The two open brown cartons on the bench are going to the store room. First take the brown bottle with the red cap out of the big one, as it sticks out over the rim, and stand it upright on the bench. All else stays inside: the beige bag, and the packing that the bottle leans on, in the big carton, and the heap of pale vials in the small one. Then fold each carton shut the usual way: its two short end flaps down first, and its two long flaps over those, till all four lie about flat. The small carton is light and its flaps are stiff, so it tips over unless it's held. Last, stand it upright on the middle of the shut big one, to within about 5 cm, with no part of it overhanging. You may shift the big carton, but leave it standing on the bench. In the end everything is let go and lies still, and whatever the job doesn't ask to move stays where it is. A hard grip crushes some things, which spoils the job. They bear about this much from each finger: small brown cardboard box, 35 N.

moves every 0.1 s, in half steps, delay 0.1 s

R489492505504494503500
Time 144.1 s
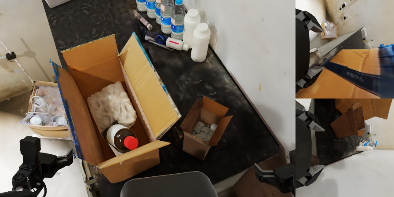C560 R580721318475559577595499532107e580688194 L410720333514558580598502481107e418710215

R481484511507486505500
R469476519512478507495e547478506
R462468523517474507495e560476509
R460470519516470506493
R457468521517468507500
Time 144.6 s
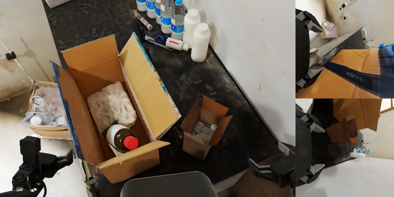C560 R573714323458548577588500548102e588686196 L410720333514558580598502481107e418710215

R456466524520470508494
R455464522520472510500e535508532
R456464519522472509494e534510533
R456466519521470507500
R455466517523472507494
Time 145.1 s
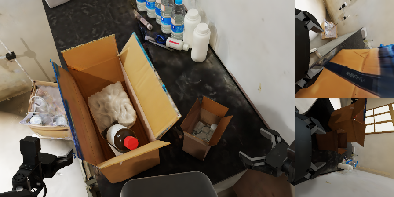C560 R561705327434530569571495570094e596688203 L410720333514558580598502481107e418710215

R455462517526472507500
R453462514524472508494
R455462513526474507495
R453460509525474506493
R453462505525474506495
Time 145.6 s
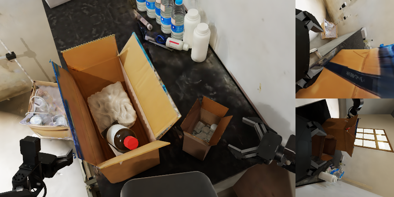C560 R549695331417511555552482583085e599695215 L410720333514558580598502481107e418710215

R453458503529472504493
R452460501529474504495
R450456498528474502493
R449458496528474502495
R448456494530474501492
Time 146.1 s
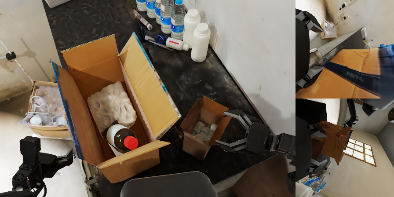C560 R536684330406496533532462587076e601701229 L410720333514558580598502481107e418710215

R446456490529476499494
R446454489528476498492
R446456489530476497495
R446456489529478495493
R446458489528478493495
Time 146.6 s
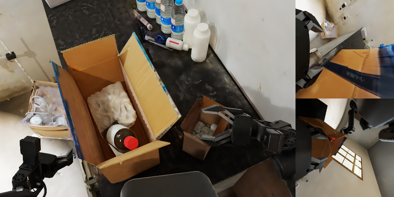C560 R522673327401492510513440579065e600705245 L410720333514558580598502481107e418710215

R445458487530478492492
R444458490529480490494
R442460490530480488494
R442462490531480487500
R444466494531480485500
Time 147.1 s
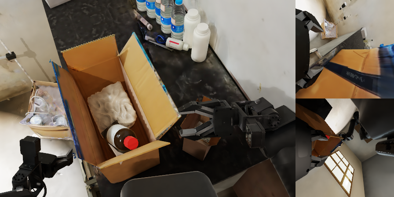C560 R508663324400501491493421561055e597705266 L410720333514558580598502481107e418710215

R445468496531482485500
R446474499530484483500
R448478499529484482500
R453484500531484481500
R458488500530484479500
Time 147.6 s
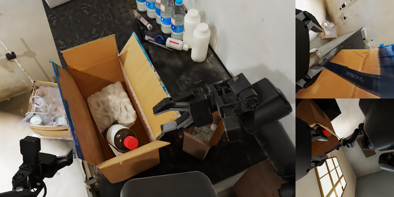C560 R494658323405522478472411536054e591700287 L410720333514558580598502481107e418710215

R462494500527486478500
R465498501529488477500
R470506501529488477500
R473508500526486476500
R476514501525488474500
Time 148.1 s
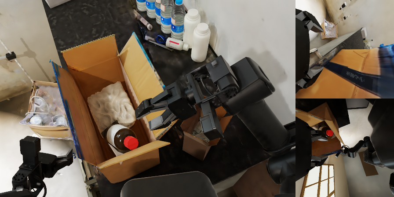C560 R486659323415547476450414509054e583690303 L410720333514558580598502481107e418710215

R479516502526488476500
R482520500525488474500e500440542
R485524501524490473500e507432541
R492528502525490470500
R493530499524488471500
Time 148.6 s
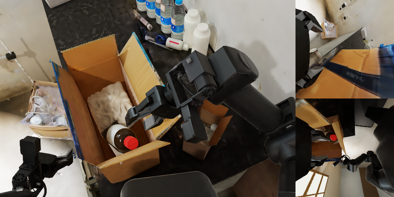C560 R482665324432571481431429485054e580678314 L410720333514558580598502481107e418710215

R492530497520488472500e493442528
R494530496520490472500e500434527
R500528500518492473500
R500524500514492478500
R497518499510494484500e498456514
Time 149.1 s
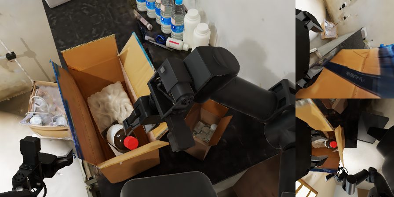C560 R481673323453588489418452468054e577666320 L410720333514558580598502481107e418710215

R497514499507496488500e506448513
R502512504507498488500
R500512500506496490500
R499510498505496491500e502460508
R500508500505498491500e506450508
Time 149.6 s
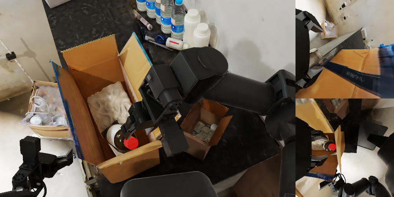C560 R480676322463592493416463462054e576658322 L410720333514558580598502481107e418710215

R503508505506498490500
R501508502505498493500
R500504500e501476502
Re505478502
hold
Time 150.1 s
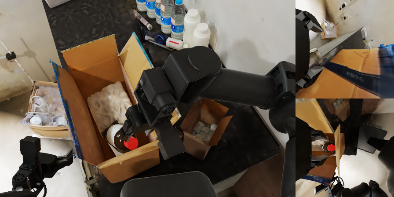C560 R480678322468595496414469459054e576651323 L410720333514558580598502481107e418710215

hold
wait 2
R495518498
R488536497
R484550494
R481552494e494510501
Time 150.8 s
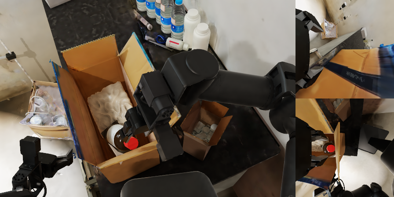C560 R479682323468595497414469459054e576652323 L410720333514558580598502481107e418710215

R484546494e494506501
R488538497
R488534497
R489534496
R492520497498500501463
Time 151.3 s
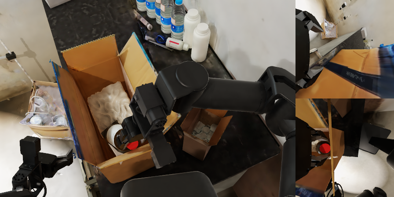C560 R475693322468595496414469459054e574655323 L410720333514558580598502481107e418710215

R496508497498500501463
R497502499500500500476
R498502501500500500484
R500502500500500500484
R500502500500500500484
R494492505495502494490
R486484509488504488490
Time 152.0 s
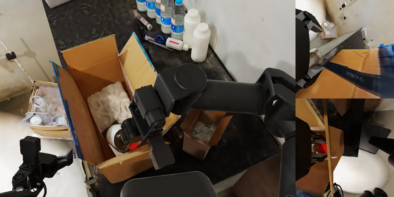C560 R474694322468595495414469460035e573655323 L410720333514558580598502481107e418710215

R479472517481506483490
R476462523476508478490
R481448520475512481490e444436509
R488438517472516484490e465432506
R501426515474522488490
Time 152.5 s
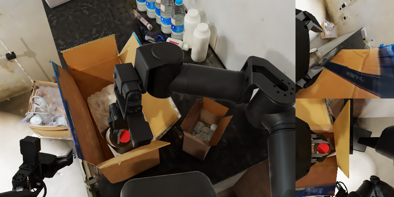C560 R471686324484595475407477473035e561647326 L410720333514558580598502481107e418710215

R508422507477524493490
R512420505477524498490
R512420512476526501490e522448496
R512422516477528502490e528444493
R515424522480530501490
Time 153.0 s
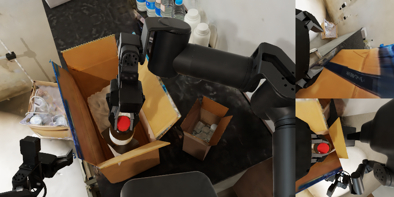C560 R473668326481588455402479500035e562638326 L410720333514558580598502481107e418710215

R514428520479528503490
R513428518478528506490
R510438515483524506490
R507448514487518506490e521470492
R503468505493508503490e511474495
